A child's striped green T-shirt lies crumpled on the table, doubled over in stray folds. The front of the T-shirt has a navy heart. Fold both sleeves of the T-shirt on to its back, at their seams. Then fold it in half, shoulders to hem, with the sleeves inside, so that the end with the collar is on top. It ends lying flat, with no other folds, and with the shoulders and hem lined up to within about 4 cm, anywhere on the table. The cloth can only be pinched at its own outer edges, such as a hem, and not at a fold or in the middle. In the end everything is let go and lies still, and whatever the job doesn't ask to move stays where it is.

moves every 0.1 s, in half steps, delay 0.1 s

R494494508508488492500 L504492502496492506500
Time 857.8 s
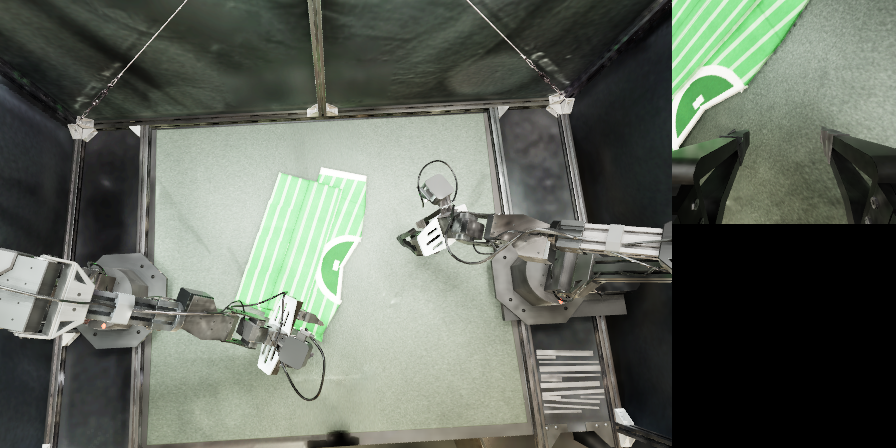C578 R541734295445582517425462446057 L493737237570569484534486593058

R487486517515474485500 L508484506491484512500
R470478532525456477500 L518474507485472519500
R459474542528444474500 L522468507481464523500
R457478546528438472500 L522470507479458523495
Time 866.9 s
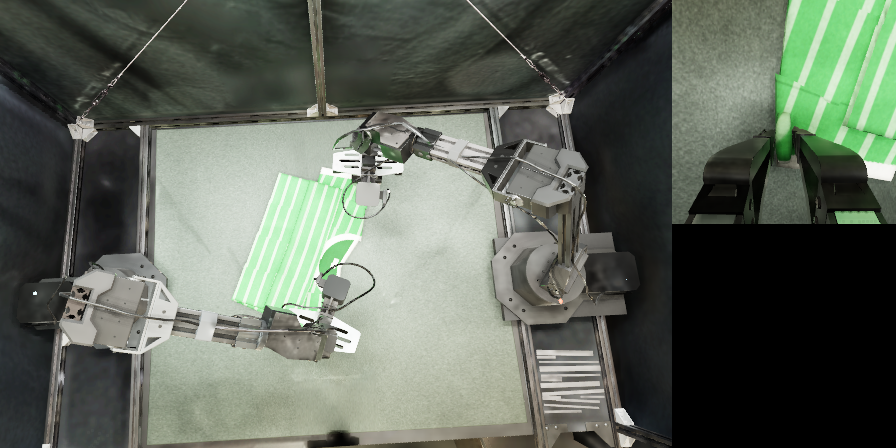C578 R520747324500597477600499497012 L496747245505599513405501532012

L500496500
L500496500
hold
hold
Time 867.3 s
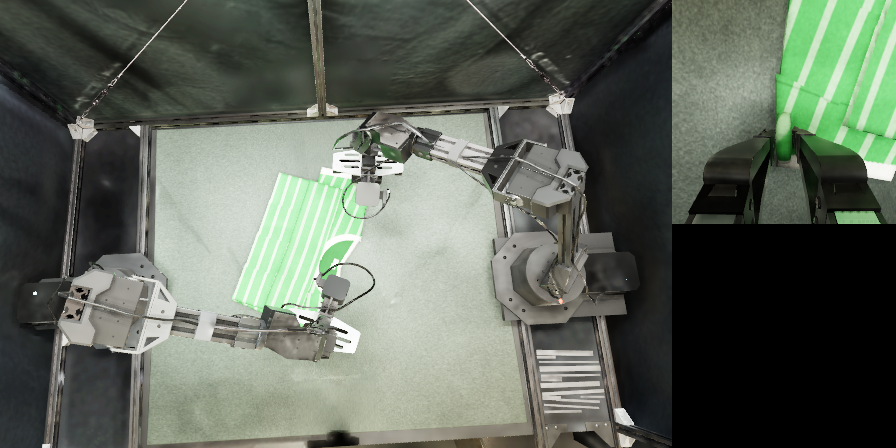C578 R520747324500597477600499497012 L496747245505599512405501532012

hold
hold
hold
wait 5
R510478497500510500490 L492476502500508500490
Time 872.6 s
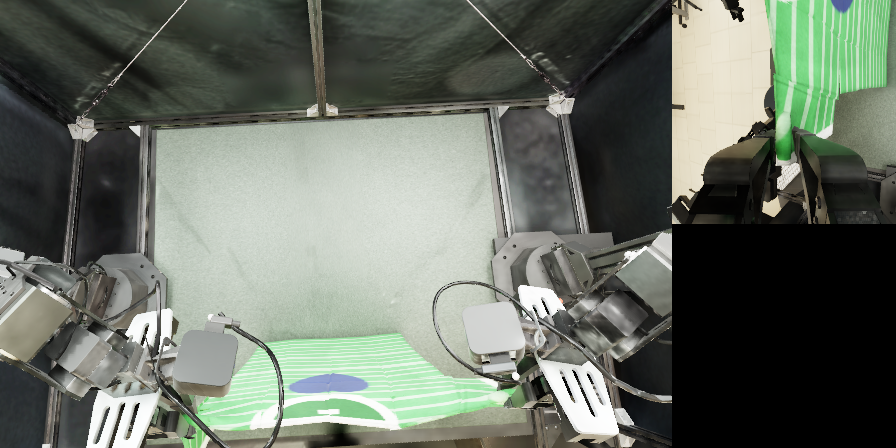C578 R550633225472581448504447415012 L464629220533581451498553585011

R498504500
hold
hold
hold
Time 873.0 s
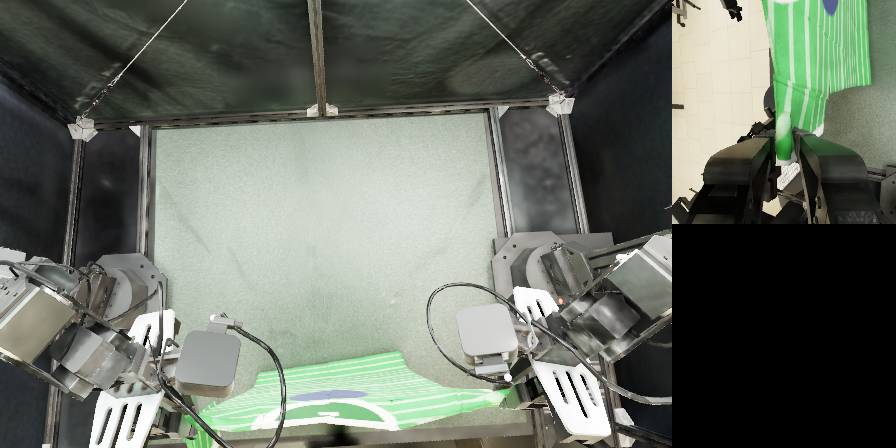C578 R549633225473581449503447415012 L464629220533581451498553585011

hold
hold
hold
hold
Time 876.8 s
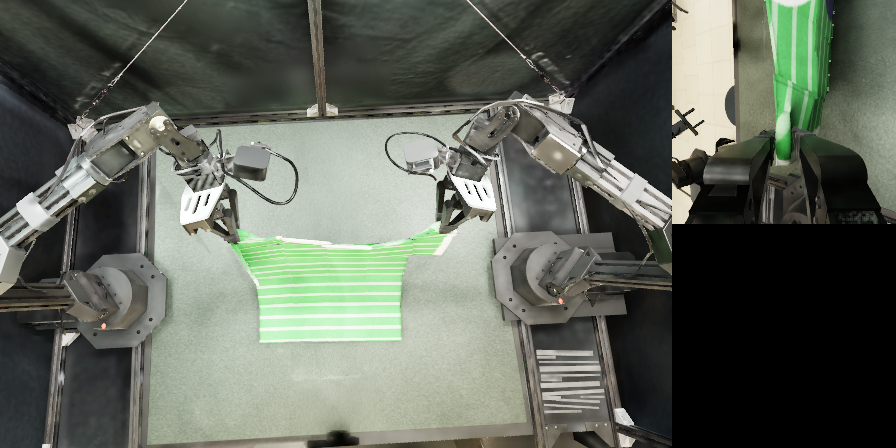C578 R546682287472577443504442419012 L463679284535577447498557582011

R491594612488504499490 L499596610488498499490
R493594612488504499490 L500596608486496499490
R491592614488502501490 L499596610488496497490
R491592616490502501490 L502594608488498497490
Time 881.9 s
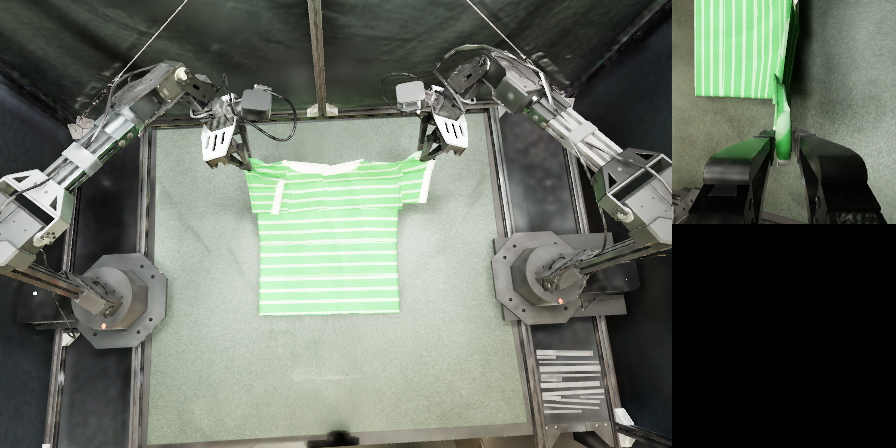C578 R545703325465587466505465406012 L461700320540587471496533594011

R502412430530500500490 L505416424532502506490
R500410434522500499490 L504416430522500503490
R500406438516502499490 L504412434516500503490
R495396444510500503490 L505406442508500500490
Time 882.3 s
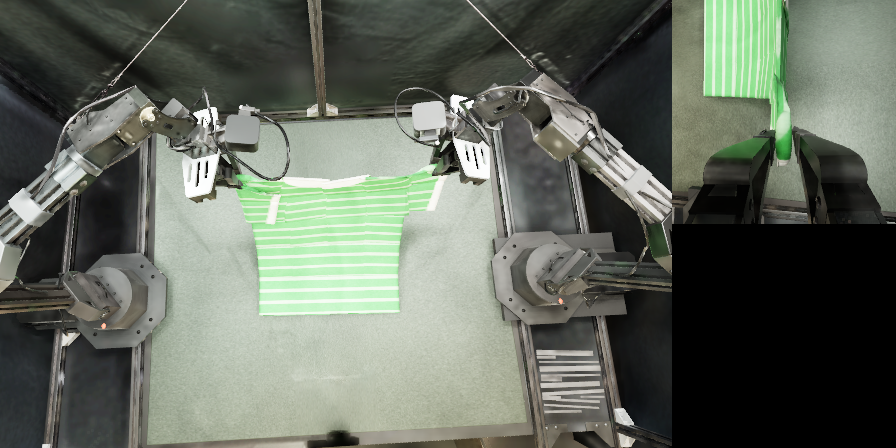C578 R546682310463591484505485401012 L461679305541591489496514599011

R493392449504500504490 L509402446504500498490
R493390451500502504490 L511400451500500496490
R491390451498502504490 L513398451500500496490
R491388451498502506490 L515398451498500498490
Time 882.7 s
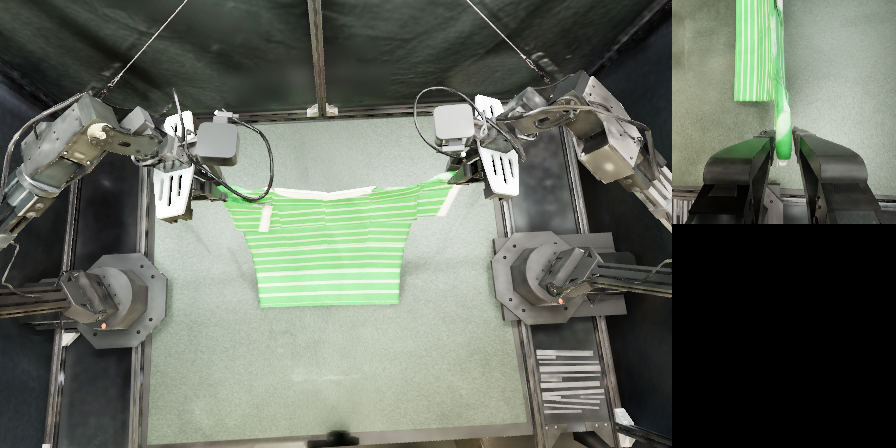C578 R547663302459590487504487401012 L460660295545589491496512599011

R489388451498500506490 L515398451498500498490
R487390449496500506490 L519402449498500498490
R485394447 L521406449498500500490
R482414431490500499490 L524422431492500504490
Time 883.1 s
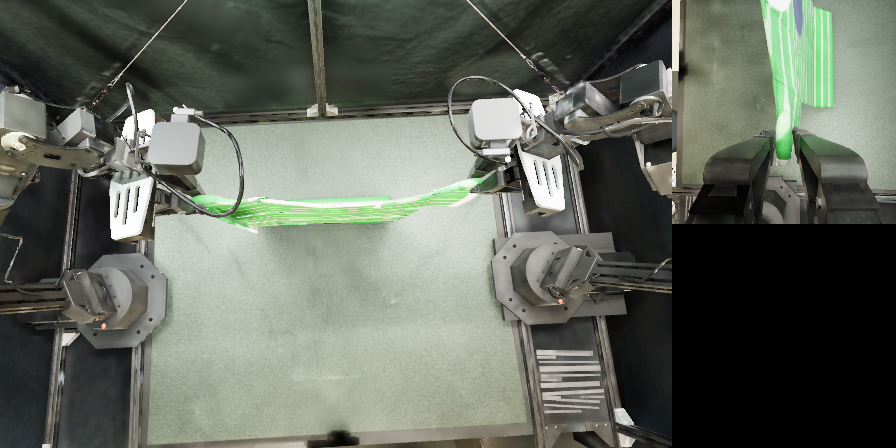C578 R549641291453588487504488401012 L459638285550586492497511599011

R481430415486498495490 L527438417486502505490
R482460395481496491490 L530468396479504511490
R481486385477494485490 L533492384477506515490
R479506375473494482490 L536512374475506519490
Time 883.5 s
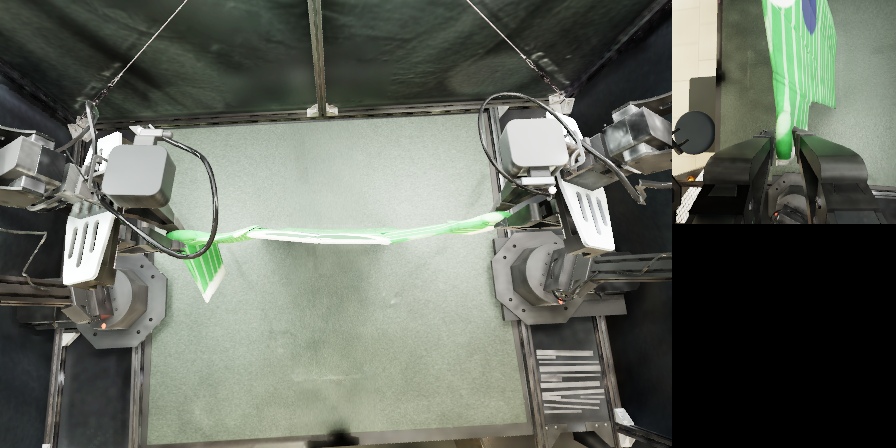C578 R550627274453586480505479402012 L459624268550585484497520598011

R478516372473494480490 L536518370473508518490
R478520370473494480490 L534522368473508518490
R478524366473494478490 L536524368473506518490
R479526387479494481490 L537524388477506517490
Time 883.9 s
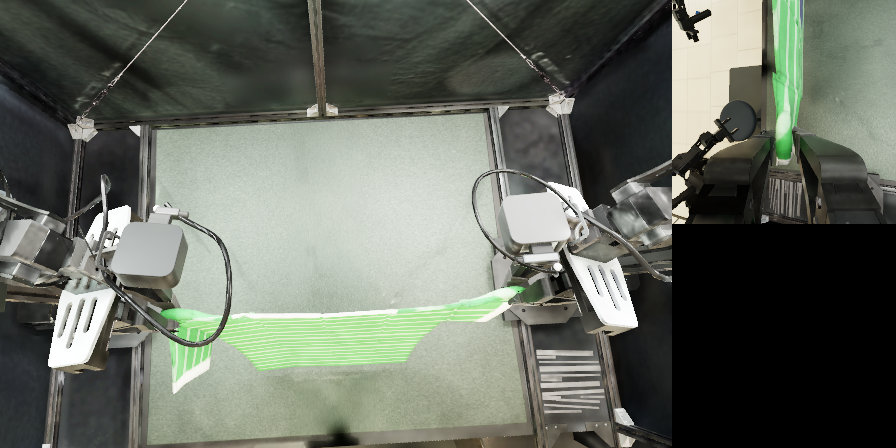C578 R552626251460584464506463407012 L460623246544584468499536593011

R474526406483494483490 L536526408481504515490
R473526420487498483490 L535528420485502515490
R473526420487498483490 L535528422487504515490
R472526428489498485490 L532530430489504515490
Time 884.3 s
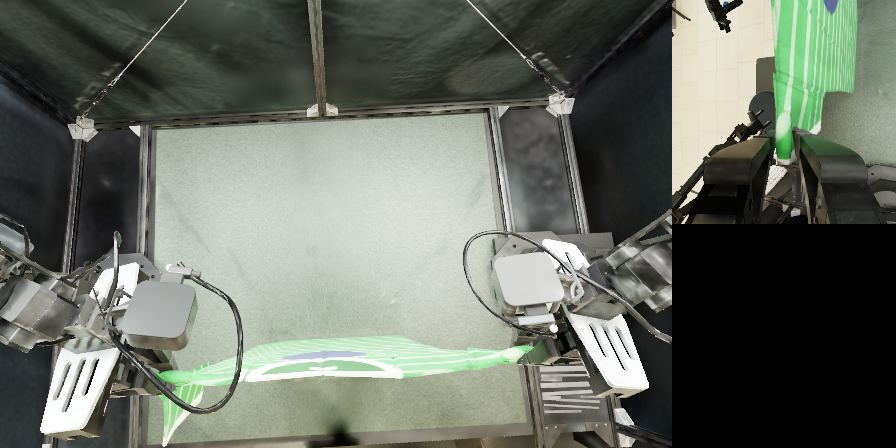C578 R553626235466581453506452413012 L460623229538581456499548588011

R472526436491498485490 L534528440491502513490
R473526452495500488490 L533526454493502510490
R474528462497500488490 L530526464495502510490
R472526472499500490490 L530526474498500508490
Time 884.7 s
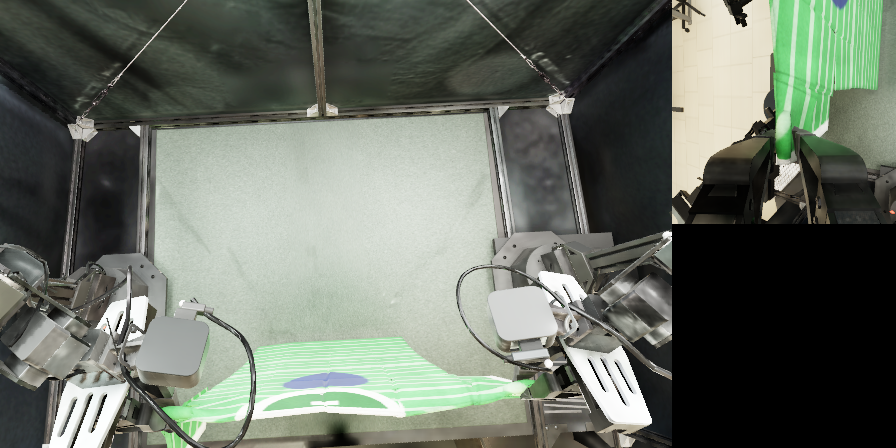C578 R553627228469580448506448415012 L461622223536580451500552585011

R473524478501500490490 L527528482499500510490
R473526482501500490490 L529530486501500510490
R473526482501500490490 L527528488502500508490
R473524484503502490490 L527528488502500508490
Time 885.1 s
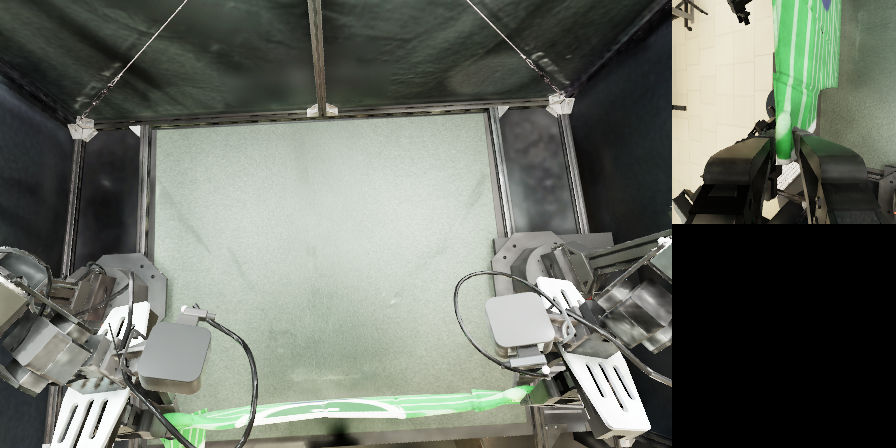C578 R553627227470579447506447416012 L461622221536579450500554584011

R473524486503502490490 L527528488502500508490
R481518489502500494490 L521524491502500508490
R488508495 L512514495
R492504496 L508508498
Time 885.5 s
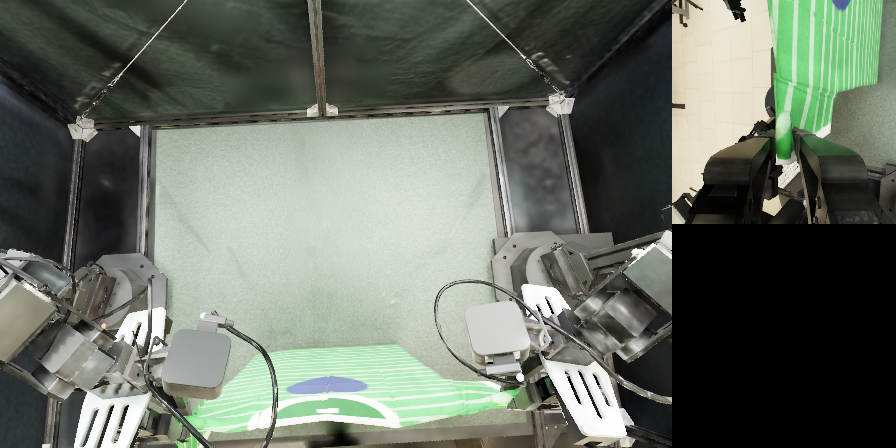C578 R550630225473581448504447415012 L464625220533580450498553585011

R496502498
hold
hold
hold
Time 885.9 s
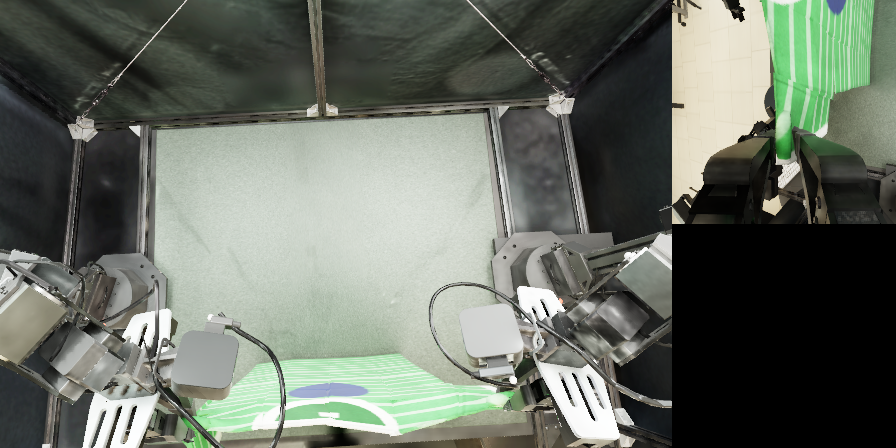C578 R549630225473581449504448415012 L465626220532581451498553585011

hold
hold
hold
hold
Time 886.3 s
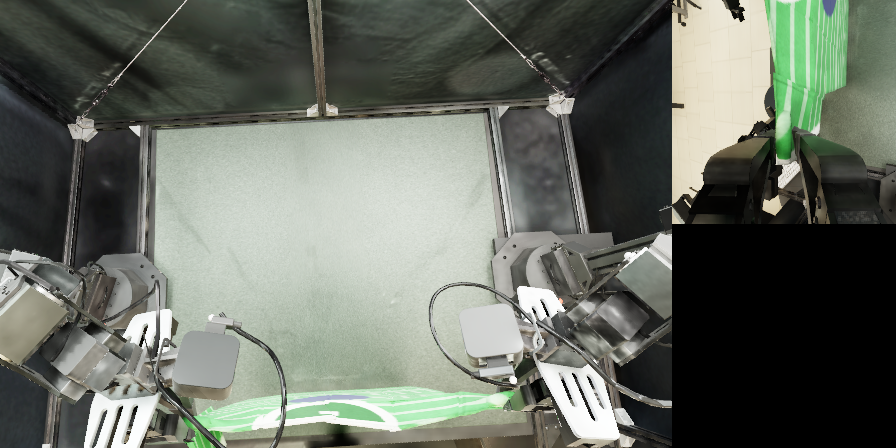C578 R549630225473581449504448415012 L465626220532581451498553585011

hold
hold
hold
hold
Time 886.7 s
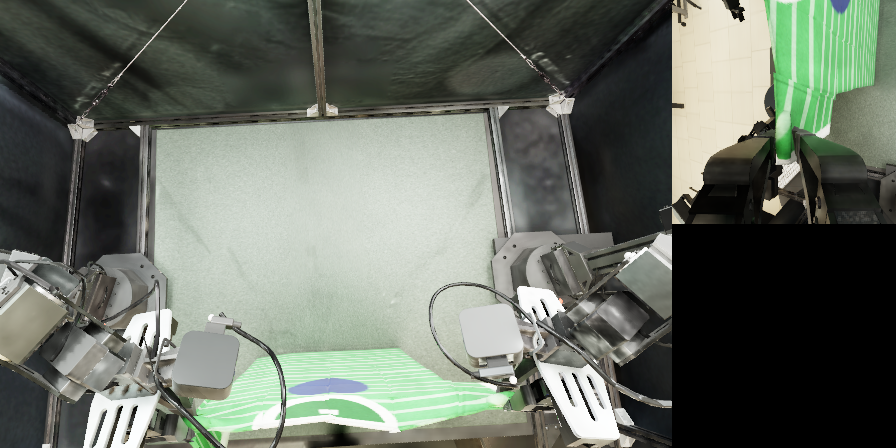C578 R549630225473581449504448415012 L465626220532581451498553585011

hold
hold
hold
hold
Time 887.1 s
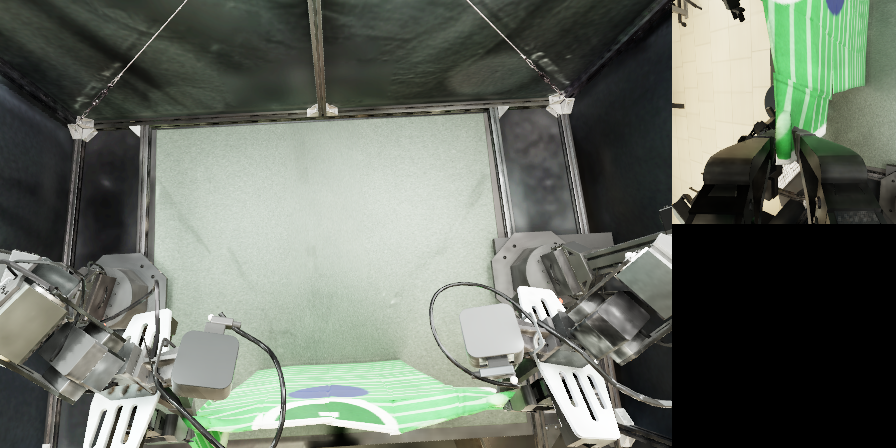C578 R549630225473581449504447415012 L465626220532581451498553585011

hold
hold
hold
hold
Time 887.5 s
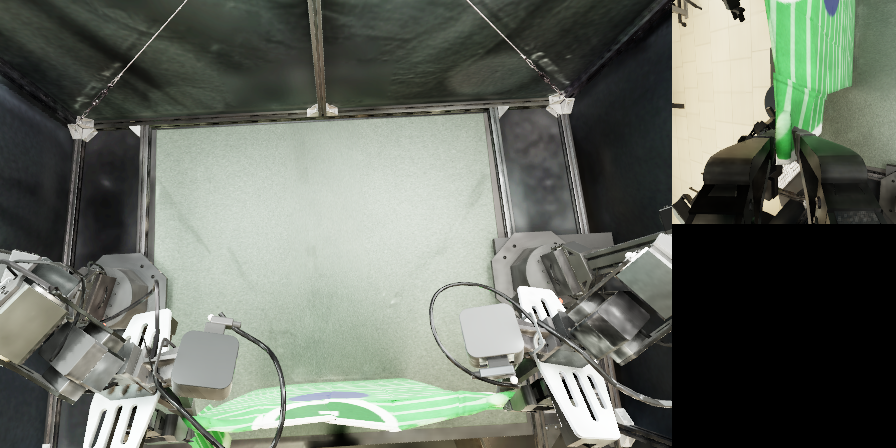C578 R549630225473581449504447415012 L465626220532581451498553585011

hold
hold
hold
hold
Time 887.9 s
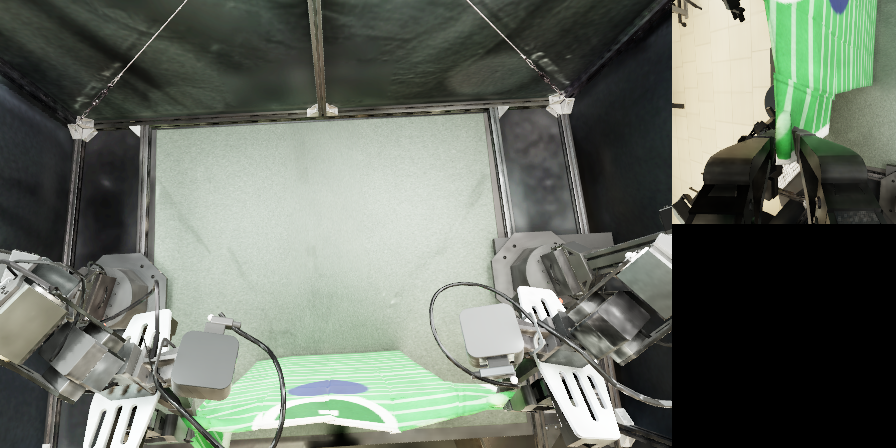C578 R549630225473581449504447415012 L465626220532581451498553585011

hold
hold
hold
hold
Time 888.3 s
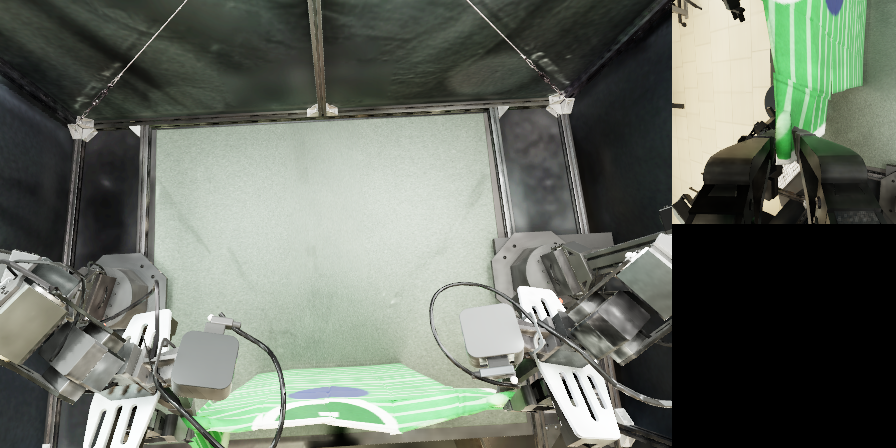C578 R549630225473581448504447415012 L465626220532581451498553585011

hold
hold
hold
hold
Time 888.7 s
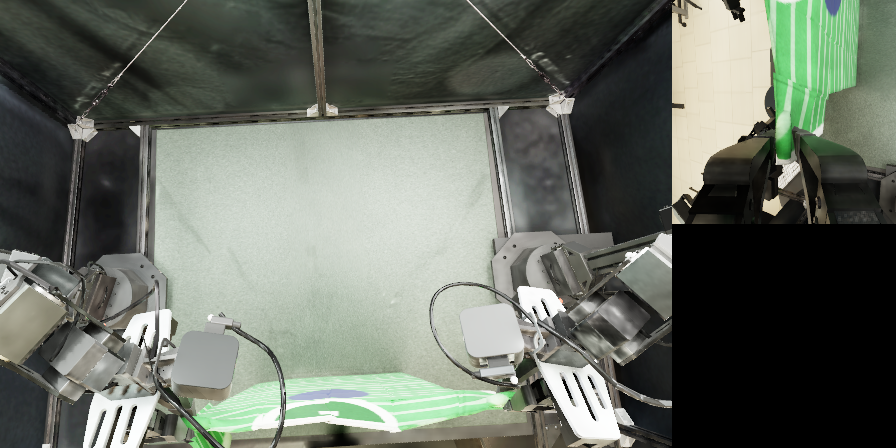C578 R549630225473581449504447415012 L465626220532581451498553585011

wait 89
R499516520 L497516520
R496532540 L497534542
R494556568 L496552568
R495570584498504500490 L495564586
R494582596 L496578596498496498490
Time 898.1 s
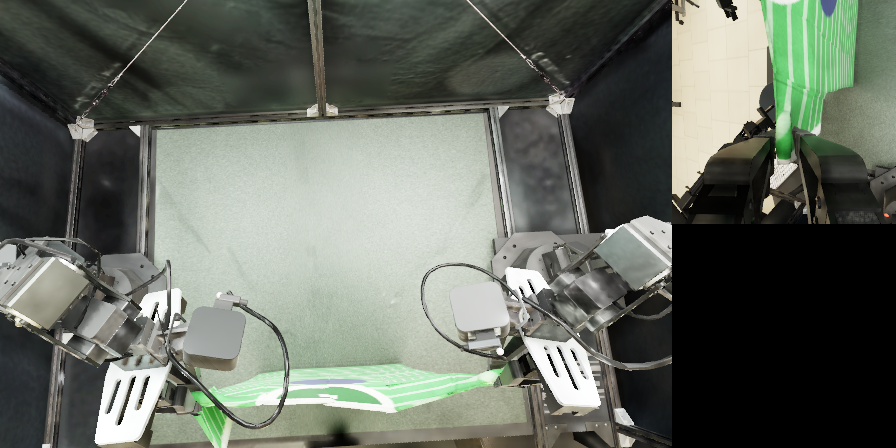C578 R549636232473581448505448415012 L464633227532581451499552585011

R496590600 L494588602
R496592608496504500490 L493590610496496500490
R497592612494502500490 L493590616494496500490
R497590614492504500490 L493590620492496500490
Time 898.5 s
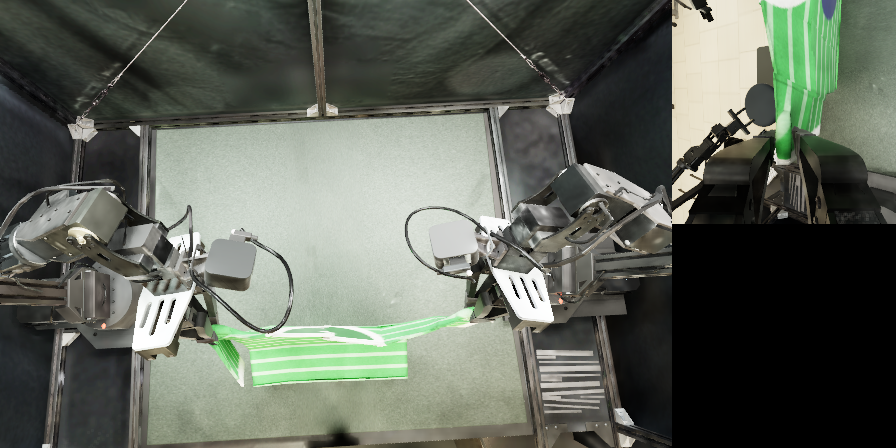C578 R547652251472581448505447415012 L464648246533581451499552585011

R495592614492504498490 L495590620492496500490
R497592614490502497490 L495590616492496500490
R495594614490502497490 L495594614490496499490
R495596612488502497490 L495598616490496501490
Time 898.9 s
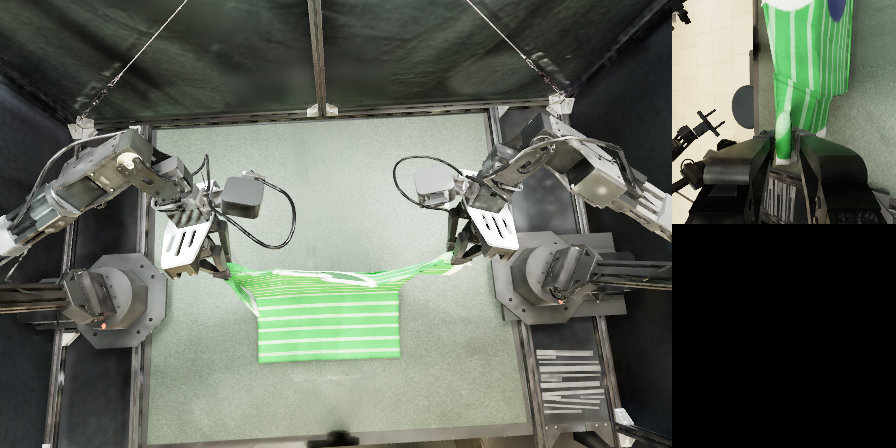C578 R546669275471579446505445417012 L464666270535579449499555584011

R495594610488502497490 L495598616490498501490
R496596608486502497490 L495600612488498501490
R498596608488502499490 L495600610488498499490
R498600606486502499490 L495600610488496499490
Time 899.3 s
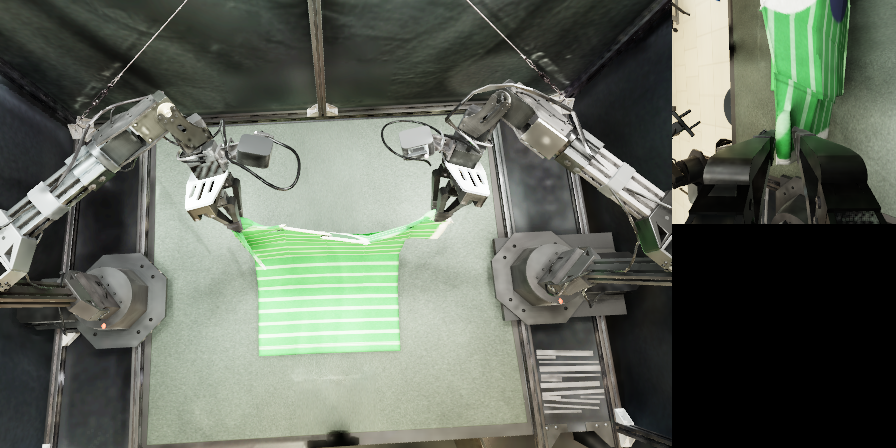C578 R545686295471576442504440420012 L463683292535576446499558581011

R498600604486502499490 L494600608486498499490
R498600604486502499490 L496600606486498499490
R498594604488502499490 L498598606488498497490
R496594606490502501490 L498598606488498497490
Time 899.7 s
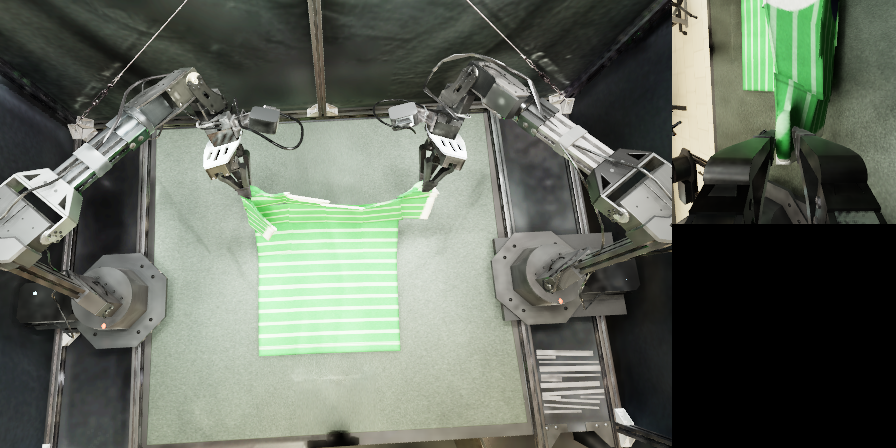C578 R544705314472571436503434425012 L462703311535572440498564577011

R496594604490502501490 L498596604488498497490
R496596604488500503490 L498596604488498497490
R496594604488502503490 L496598604488498495490
R496584594490502503490 L497588592488500495490
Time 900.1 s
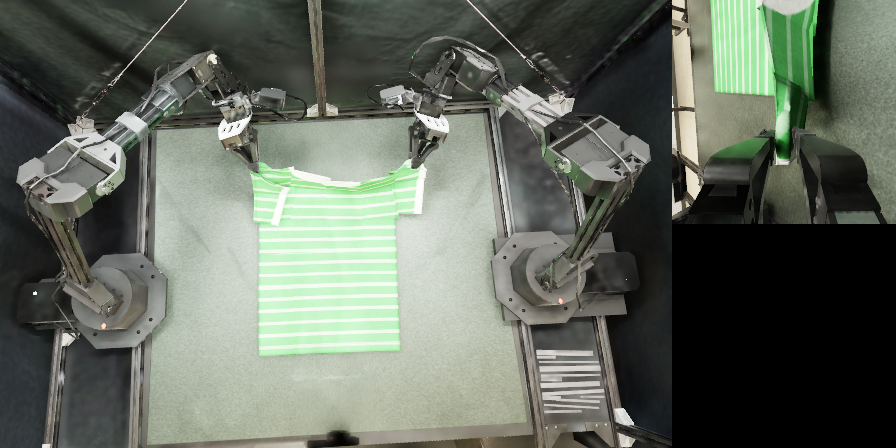C578 R543724332471567431502429430012 L462722330536568436497570572011

R497574584490500503490 L497576584490500495490
R498558570492498504490 L498560568492500496490
R499548558494498504490 L499548558494500496490
R501530546496500504490 L499530546496500496490
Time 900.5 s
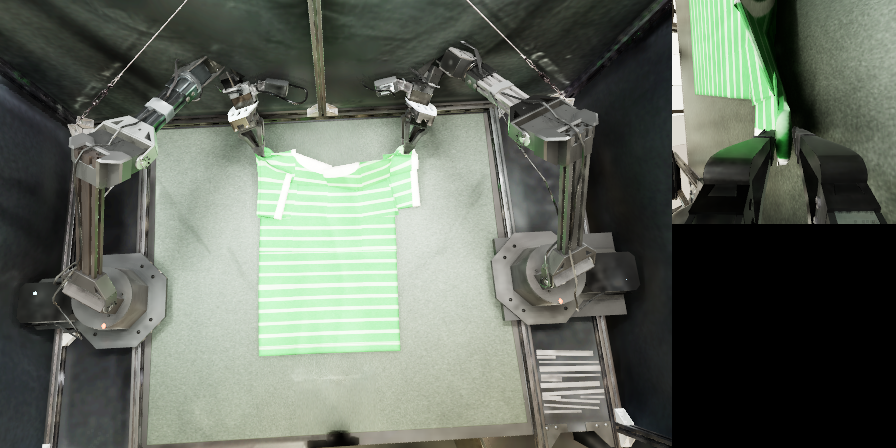C578 R542738343471563428501425434012 L462736341537564432497574568011

R502518536 L500520536496500496490
R501502522 L501500522
R501488512 L501490510
R502484506 L502484506
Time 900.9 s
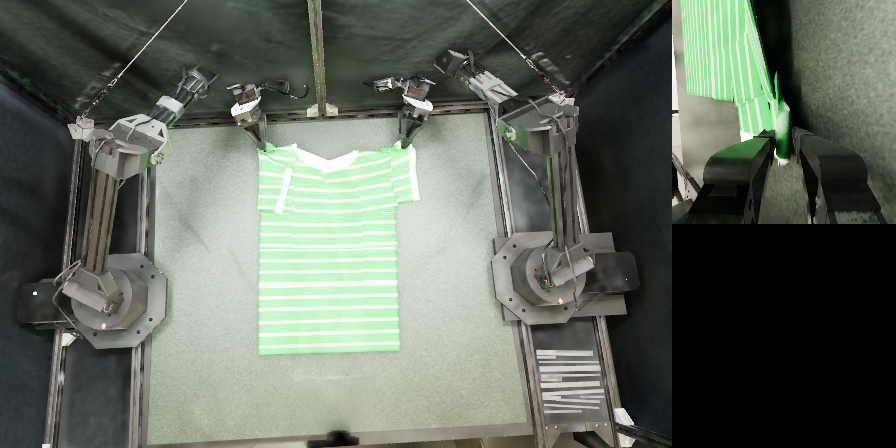C578 R542743348471561427501424436012 L462741346537562431497575566011

R502482504 L502484506
R502482504 L500484506
R502484504 L500482504
R502484506 L500486504
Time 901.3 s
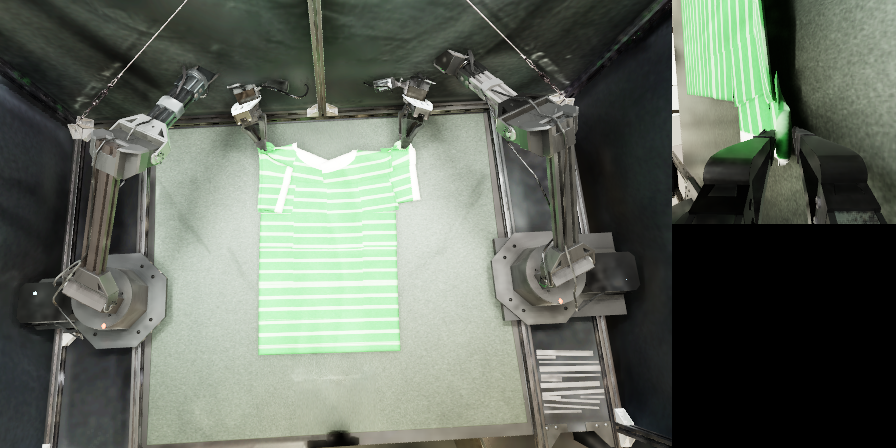C578 R542743348471561426501423436012 L462741346537562430498575566011

R502486506 L500488504
R500488502 L500488504
R500490502 L502490502
R498490502 L500492502
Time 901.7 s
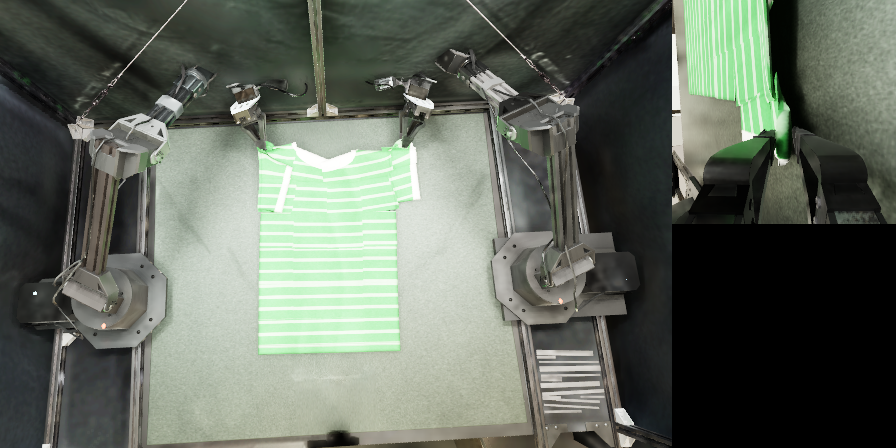C578 R542742349470561426502423436012 L462741346538561430498576565011

R500494502 L500492502
R498494500 L502494500
hold
hold
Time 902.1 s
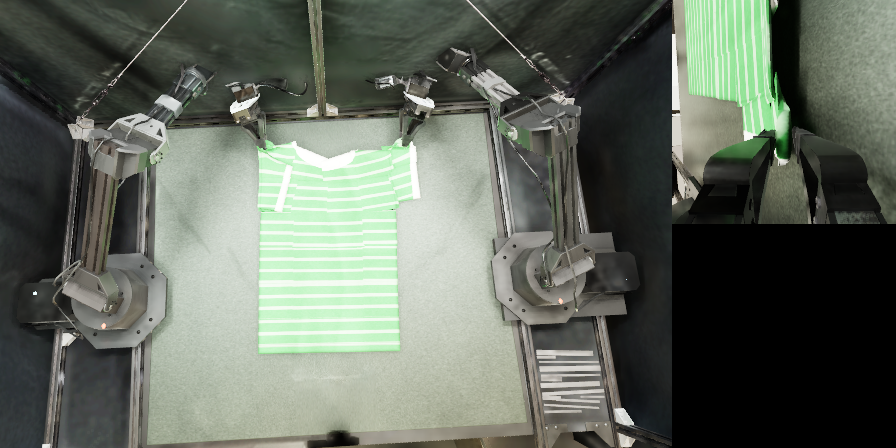C578 R542741349470561427502424435012 L462740347538562431498575566011

hold
hold
hold
hold
hold
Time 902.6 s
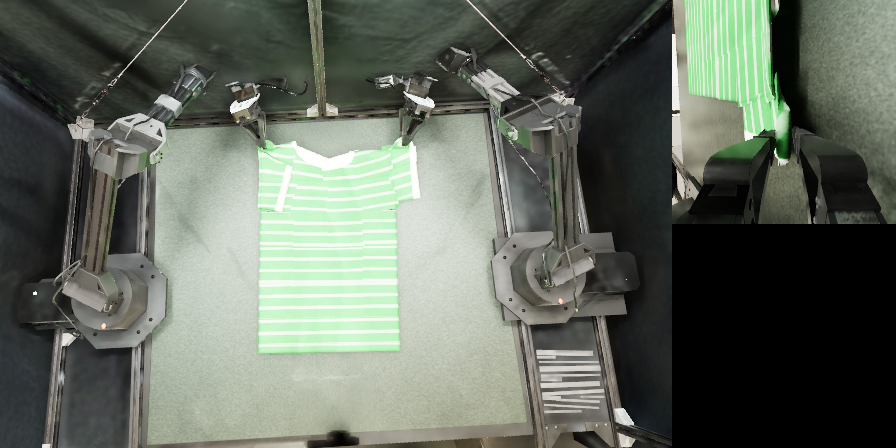C578 R542741349470561427502424435012 L462740347538562431498575566011

hold
hold
hold
hold
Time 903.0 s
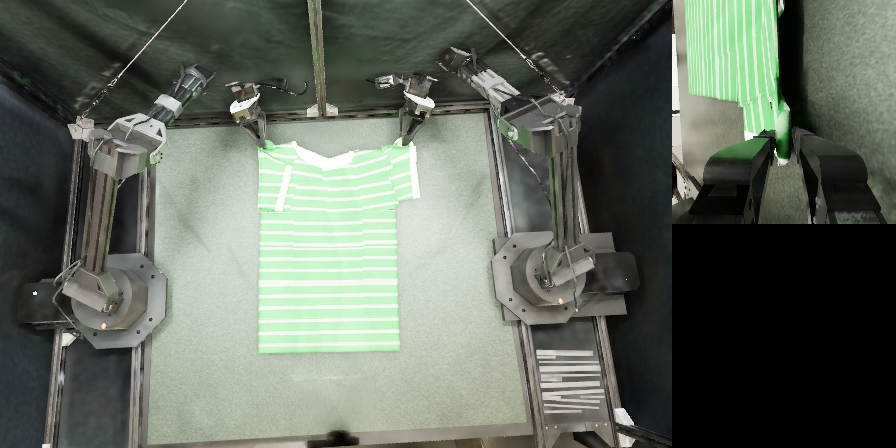C578 R542741349470561427502424435012 L462740347538562431498575566011

hold
hold
R500502500498500500525 L500500500500500500526
R500500500498500500525 L500500500500500500526
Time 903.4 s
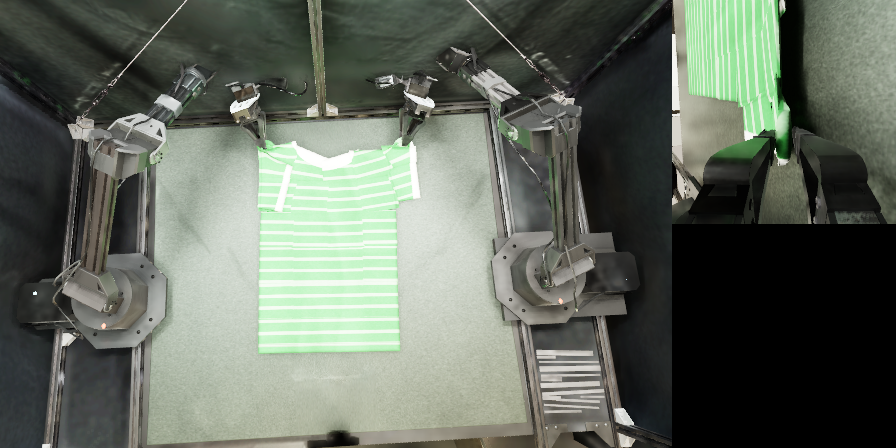C578 R542741349470561427502424435014 L462740347538562431498575566014

R500502500498500500519 L500500500500500500520
hold
hold
R500504502
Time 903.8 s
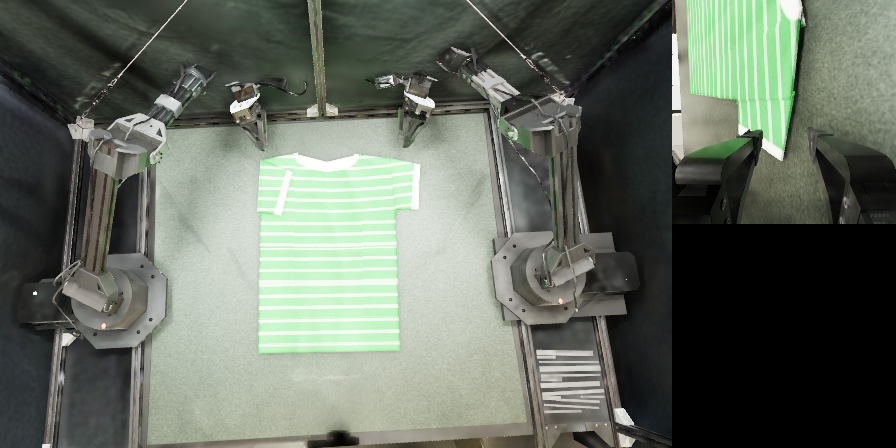C578 R542741349470561427503424436035 L462739347538562431498575566036

R500504500
R501492512 L499488512
R499480524 L499474524
R511478519505514478500 L489476523512500503500
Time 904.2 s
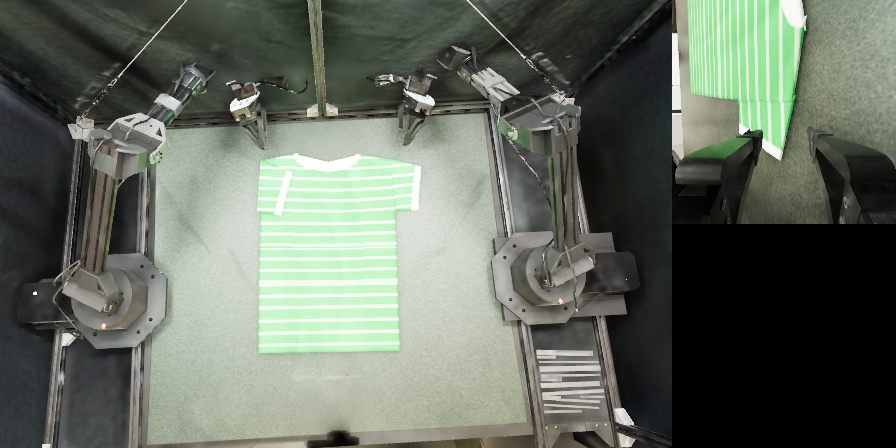C578 R542739350470561427503424435035 L462737348538562432498574567036

R522484507513530457500 L477488519524500507500
R531488490521540445500 L472496504535502510500
R533490476525544443500 L468502494539504510500
R532496466527546446500 L471510486539504512500
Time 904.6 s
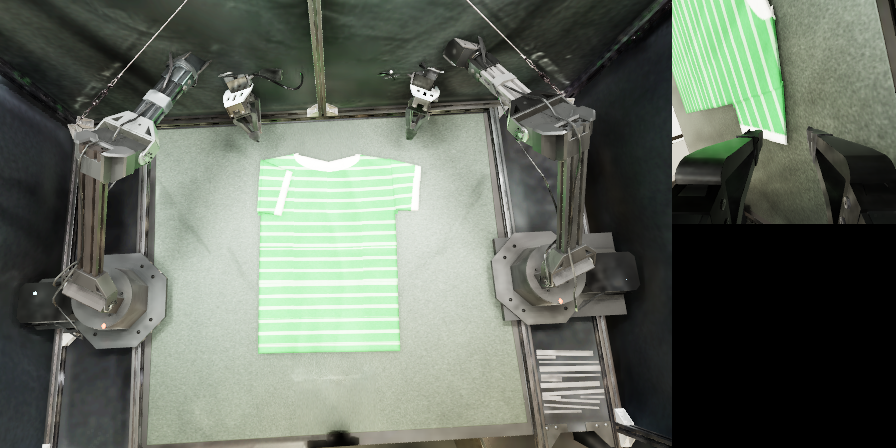C578 R546737352473573437470432433035 L458734351536573442496563578036

R530502460527548448500 L475514478539506512500
R530504460527552452500 L475516476539506512500
R532504460529554456500 L475516474539506514500
R534504462530554460500 L473516478539506514500
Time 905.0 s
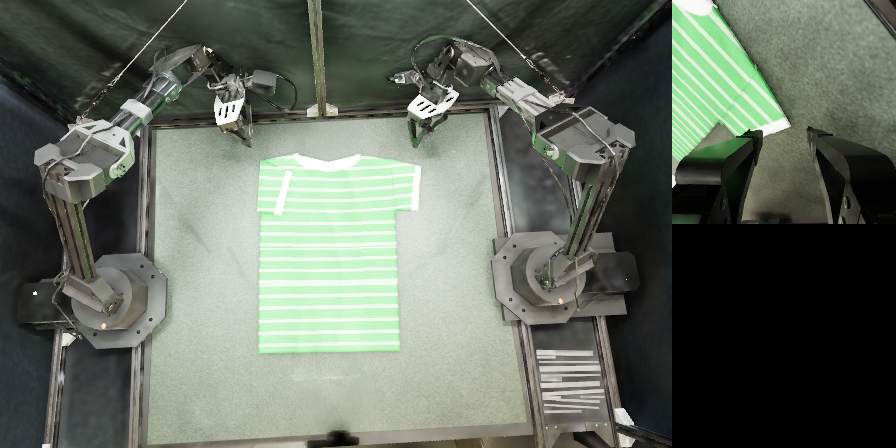C578 R552736346483590461426462444035 L453734349529589466493538592036

R534506462532556462500 L473518478539508516500
R536508462534558466505 L471520476537508516500
R536508462536558468505 L473518476537508516500
R532508468531548476500 L475518480531506514500
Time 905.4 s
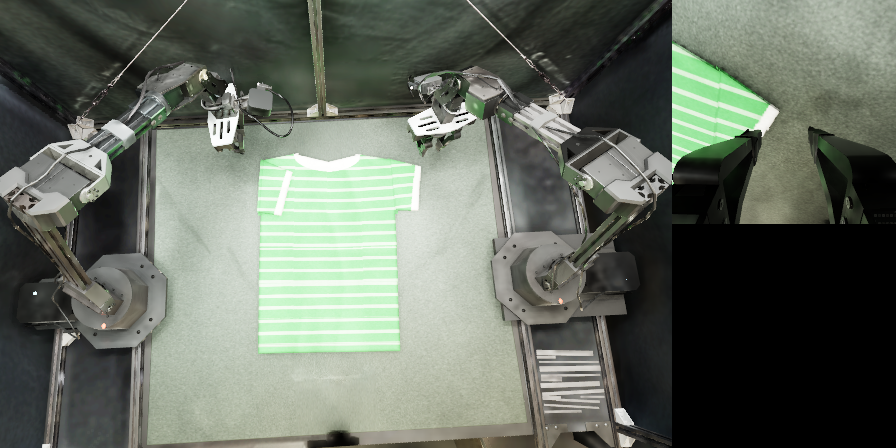C578 R557736342491598482406486469038 L449734346523596486494516599036

R528510472527538482500 L479520483525506514500
R523510479519526487500 L485520487517504511500
R517510483515516489500 L487520487512502509500
R511510489508506492500 L491518489506502506500
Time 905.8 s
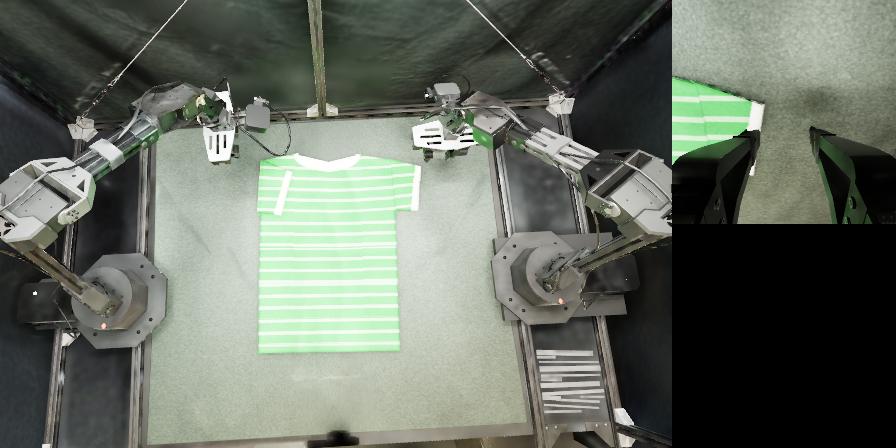C578 R560736338498600498400497493039 L447734345518598501495500600036

R506510492504500496500 L494520492500502506500
R506510494 L496520492
R506510494 L496520492
R506510492 L498520492
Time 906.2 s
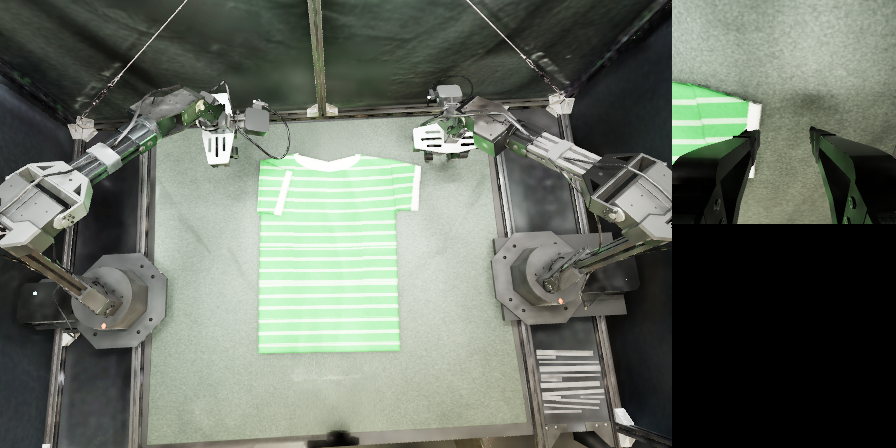C578 R561736338498600501400498495039 L446734344517599504496497600036

R506510492 L496520492
R504506496 L498518494
R502506496 L498514496
L500508498
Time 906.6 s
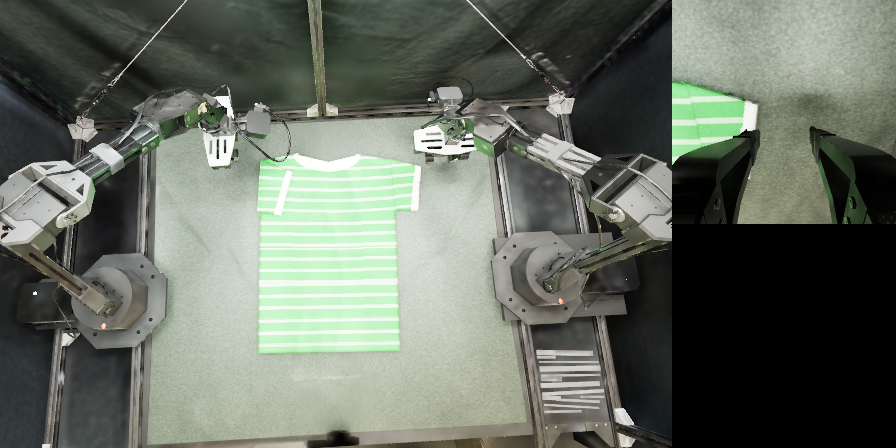C578 R561737337500600501400500494039 L446736344515599503496498600036

hold
hold
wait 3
R483508483500508500500
R468516462498516498500
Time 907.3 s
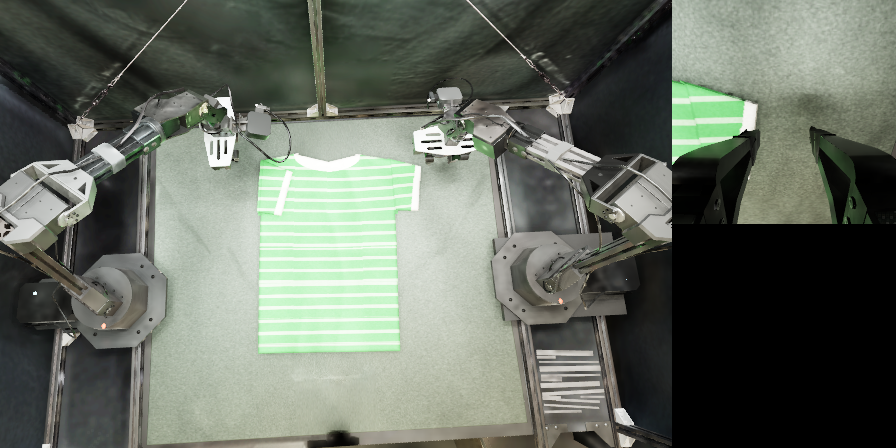C578 R561737336500600501400500497039 L446737343515599502496498600036

R453520449498518498500
R453524447500516498500
R472520464500510498500
R481518475498508498500
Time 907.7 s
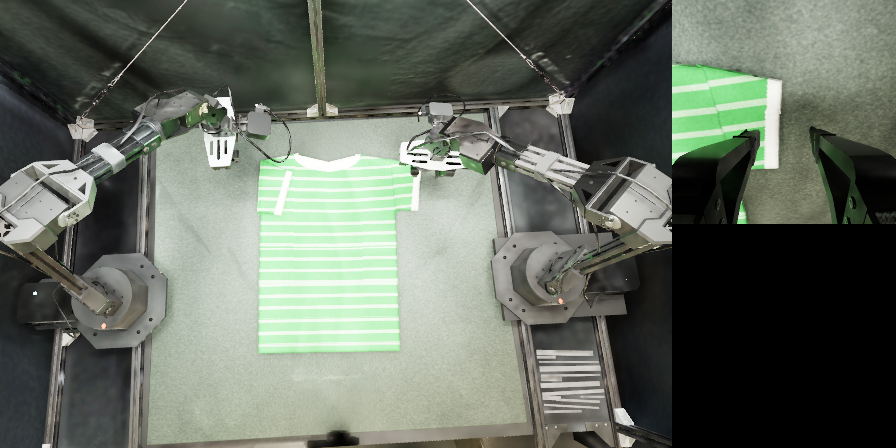C578 R553739329499600501400499507039 L446737343515599502496498600036

R487516481498508498500
R491528487
R496534494
R502536498
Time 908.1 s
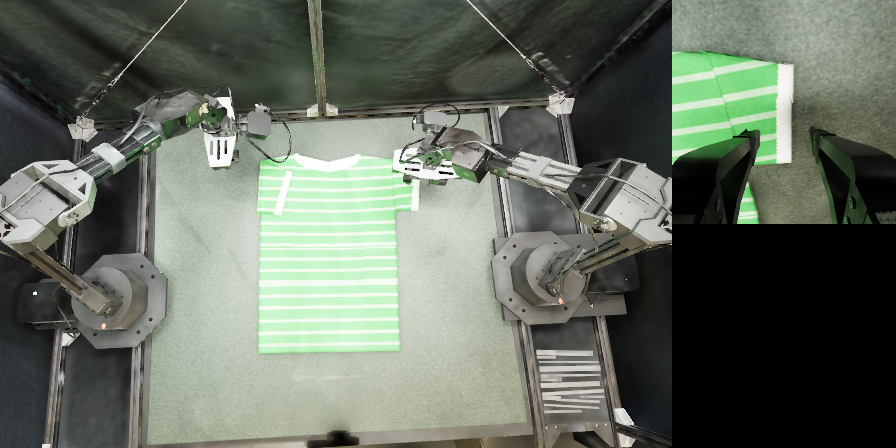C578 R550742326499600501401499511039 L446737343515599502496498600036

R504532500
R504528500
R504526498
R504524500
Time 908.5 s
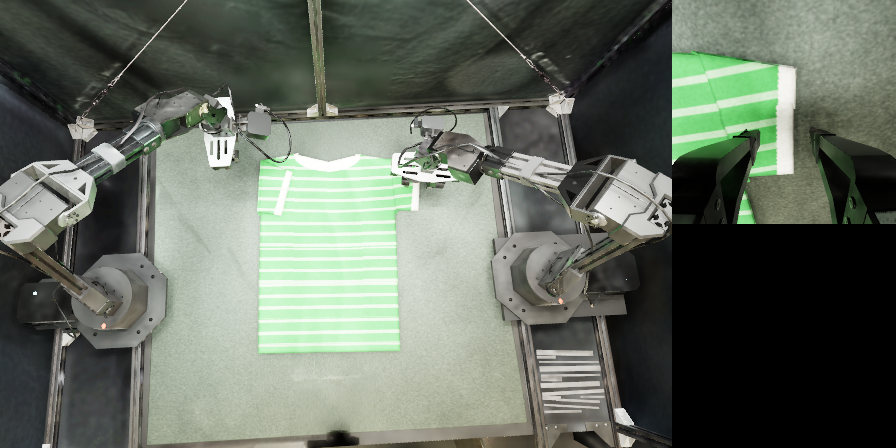C578 R550746326499600501401499511039 L446737343515599502496498600036

R504524500
R504522500
R506516498
R506512498
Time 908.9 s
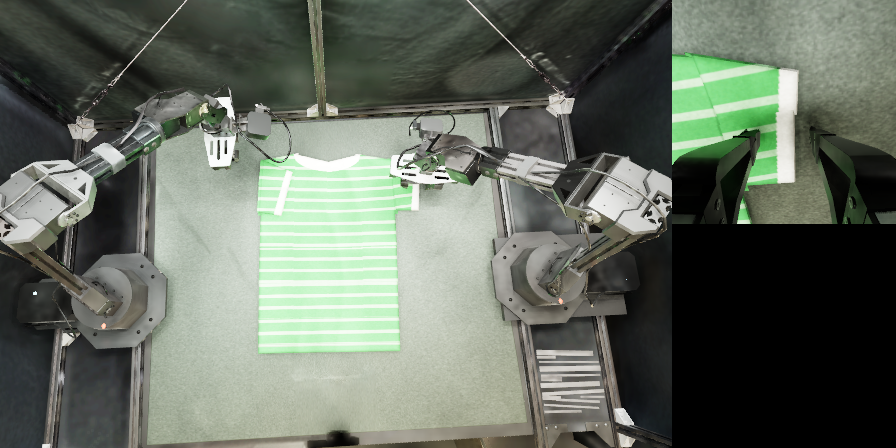C578 R550749326499600502401499510039 L446737343515599502496498600036

R506512498
R508512498
R508512498
R508512496
R506512498
R506510498
R508512498
R508510498
R508510498
R508512498
R508510498
R508512498
R508500498498500498461
R508488498498500498461
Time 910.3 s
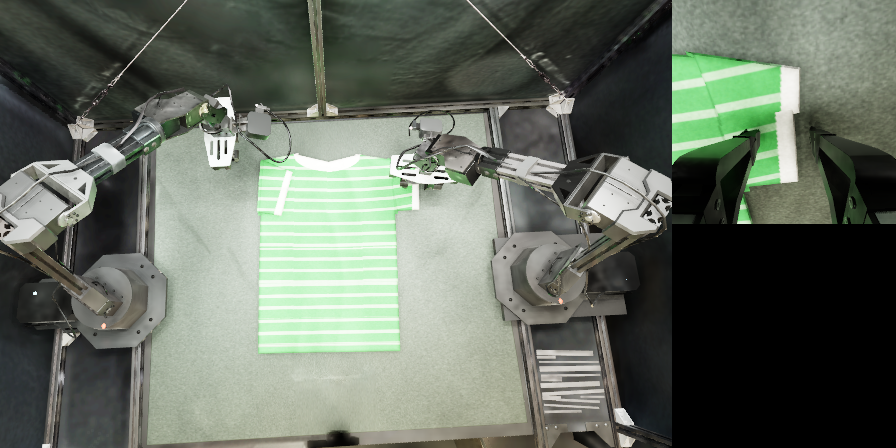C578 R550749326499600502401498510033 L446737343515599502496498600036

R508492496498502496474
R504492500498502500489
R500492502500500500489
R500494502500500500489
